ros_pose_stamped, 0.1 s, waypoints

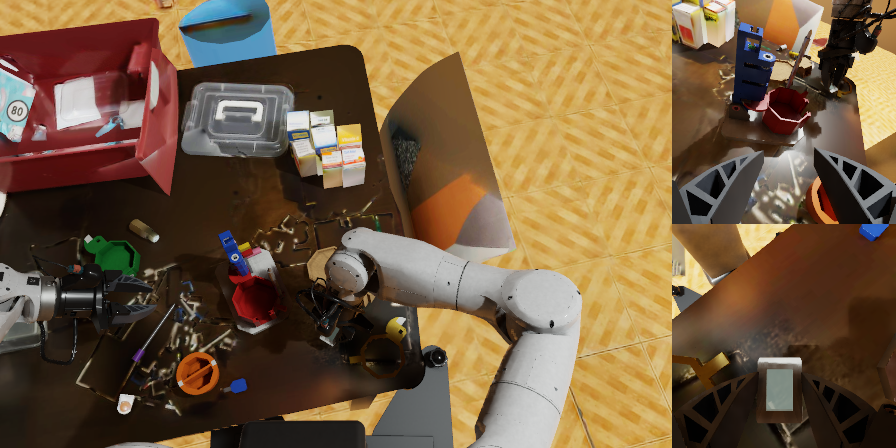R 293 -15 65, -33 19 -92, 50 87 0, 33. L 322 332 203, 16 -78 -61, -86 -41 29, 50. Camera 69 -40 1194, 38 2 -92, 1 -100 -1
right_pose: {position: {x: 0.2930, y: -0.0147, z: 0.0654}, orientation: {x: -0.253, y: -0.948, z: -0.050, w: 0.188}}
right_gripper: {position: 0.0330}
left_pose: {position: {x: 0.3217, y: 0.3324, z: 0.2029}, orientation: {x: 0.790, y: -0.424, z: 0.286, w: 0.338}}
left_gripper: {position: 0.0497}

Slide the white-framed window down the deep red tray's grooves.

right_pose: {position: {x: 0.2932, y: -0.0144, z: 0.0673}, orientation: {x: -0.260, y: -0.946, z: -0.051, w: 0.188}}
right_gripper: {position: 0.0000}
left_pose: {position: {x: 0.3217, y: 0.3325, z: 0.2028}, orientation: {x: 0.791, y: -0.423, z: 0.287, w: 0.338}}
left_gripper: {position: 0.0504}
